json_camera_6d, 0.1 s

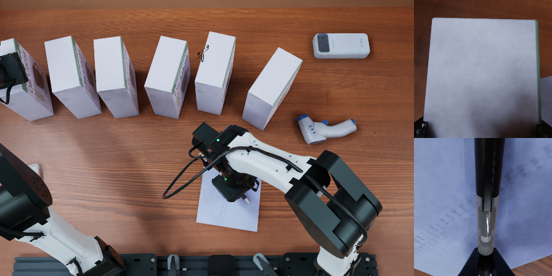R 81 133 888, 15 49 86, 77 -60 20, 10. L -472 -160 838, -17 -28 95, 96 -28 9, 61. Camera 911, -1 -31 -95
{"right": {"position": [0.081, 0.133, 0.888], "rotation": [-0.616, -0.631, 0.472, 0.773, -0.601, 0.204], "gripper": 0.010}, "left": {"position": [-0.472, -0.160, 0.838], "rotation": [-0.240, -0.919, -0.313, 0.956, -0.280, 0.088], "gripper": 0.061}}

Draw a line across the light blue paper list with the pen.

{"right": {"position": [0.082, 0.138, 0.893], "rotation": [-0.614, -0.620, 0.488, 0.769, -0.609, 0.195], "gripper": 0.000}, "left": {"position": [-0.469, -0.152, 0.850], "rotation": [-0.250, -0.925, -0.286, 0.956, -0.283, 0.080], "gripper": 0.020}}
